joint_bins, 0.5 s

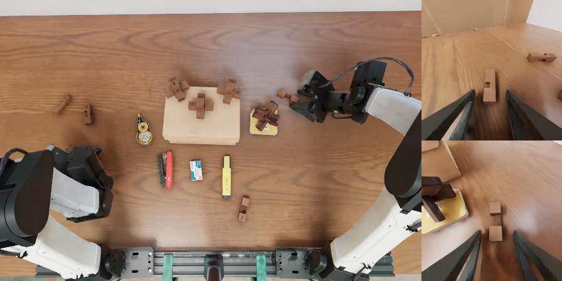R joints -15 128 76 -24 -46 -69, 444 -251 17, 37 64 -67, 86 -51 -2, 52. L joints 9 117 13 65 -45 -28, 266 426 18, 42 80 -42, 88 -47 0, 52. Camera 145 4 705, 25 1 -97, 0 -100 -1

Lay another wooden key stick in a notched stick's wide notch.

128 128 129 128 128 128 0 127 127 129 124 126 126 0
